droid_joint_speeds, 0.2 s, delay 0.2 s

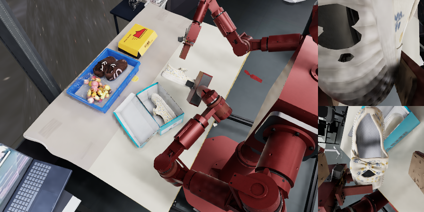R joints 155 -99 -70 -61 32 123 -5, 483 -111 266, -4 75 -66, 37 -60 -71, 74. L joints 30 92 -6 -105 -28 73 -113, 381 -56 177, 43 -57 -70, 1 -77 64, 34. Camera 159 593 1062, 29 -44 -85, -84 -54 -1

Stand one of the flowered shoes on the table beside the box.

[0.00, 0.00, 0.00, 0.00, 0.00, 0.00, 0.00, 0.00, 0.03, 0.00, 0.02, -0.01, 0.04, 0.00, -0.02, 1.00]
